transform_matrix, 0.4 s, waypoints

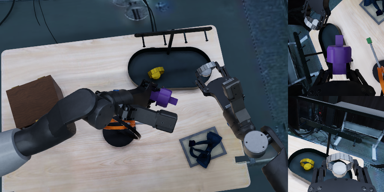R 462 -238 193, 94 26 -21, 30 -94 17, 56. L 392 -64 255, 30 -56 -77, -72 40 -57, 26. Camera 120 -1 1121, 30 -4 -95, -13 -99 0
right matrix: 0.149 0.299 0.942 0.462 0.218 -0.939 0.264 -0.238 0.964 0.166 -0.206 0.193; gripper: 0.056
left matrix: -0.630 -0.718 0.297 0.392 -0.723 0.402 -0.562 -0.064 0.284 -0.568 -0.772 0.255; gripper: 0.026

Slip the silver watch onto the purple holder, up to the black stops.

right matrix: -0.092 0.583 0.807 0.381 0.422 -0.711 0.562 -0.207 0.902 0.393 -0.181 0.230; gripper: 0.015
left matrix: -0.630 -0.717 0.298 0.392 -0.723 0.402 -0.562 -0.064 0.283 -0.569 -0.772 0.255; gripper: 0.000
